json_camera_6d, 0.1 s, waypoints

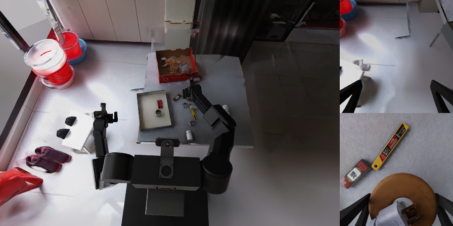R 152 -126 1411, -4 15 99, 100 -7 5, 86. L -407 -1 1302, 0 -40 92, 100 4 2, 99. Camera 1255, 1 -47 -88
{"right": {"position": [0.152, -0.126, 1.411], "rotation": [-0.076, -0.986, 0.151, 0.996, -0.069, 0.052], "gripper": 0.086}, "left": {"position": [-0.407, -0.001, 1.302], "rotation": [0.045, -0.915, -0.401, 0.999, 0.039, 0.022], "gripper": 0.099}}

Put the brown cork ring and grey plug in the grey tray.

{"right": {"position": [0.092, -0.117, 1.389], "rotation": [-0.234, -0.964, 0.123, 0.966, -0.217, 0.137], "gripper": 0.045}, "left": {"position": [-0.407, -0.001, 1.302], "rotation": [0.042, -0.915, -0.400, 0.999, 0.038, 0.017], "gripper": 0.099}}
